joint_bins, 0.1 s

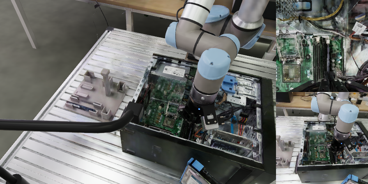R joints 77 -80 126 -138 -89 -13, 467 30 51, 0 0 -100, -2 100 0, 3. Camera 929 -8 721, -61 -23 -76, -35 94 0

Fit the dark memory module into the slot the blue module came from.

128 128 128 128 128 128 52
